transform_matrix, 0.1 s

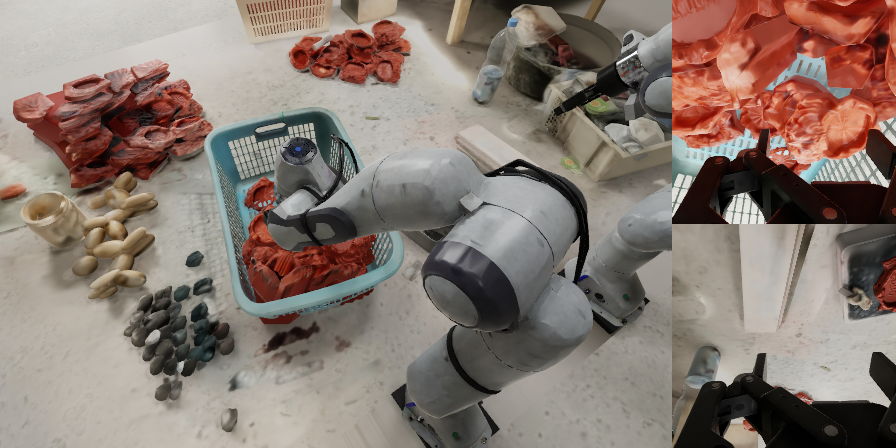R 348 -359 387, 46 2 -89, 1 100 3, 88. L 542 401 212, 28 1 -96, -5 100 0, 81. Camera -19 605 1035, 48 -30 -82, -53 -85 0
right matrix: -0.889 0.011 0.458 0.348 0.022 1.000 0.018 -0.359 -0.457 0.026 -0.889 0.387; gripper: 0.088
left matrix: -0.959 -0.052 0.279 0.542 -0.051 0.999 0.012 0.401 -0.279 -0.003 -0.960 0.212; gripper: 0.081

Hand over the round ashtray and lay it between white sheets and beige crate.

left matrix: -0.963 -0.050 0.265 0.579 -0.049 0.999 0.010 0.408 -0.265 -0.004 -0.964 0.191; gripper: 0.082
